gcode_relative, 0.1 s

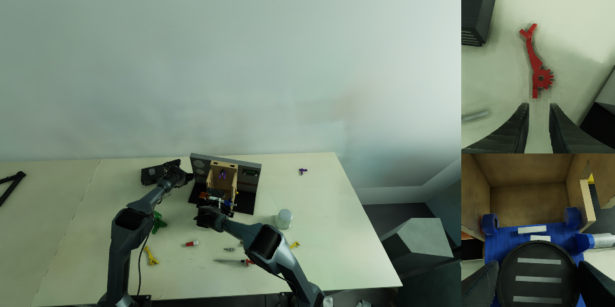R 374 -10 69, 55 -19 -81, -32 -95 0, 71. L 517 185 69, 42 14 -90, 33 -94 1, 20. Camera -54 -41 936, 66 -3 -75, -3 -100 1

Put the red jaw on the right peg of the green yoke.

T1 G91 G1 X0.0 Y0.0 Z0.0 A0.0 B0.0 C0.0 S30.6
T2 G91 G1 X0.0 Y0.0 Z0.0 A0.0 B0.0 C0.0 S19.6
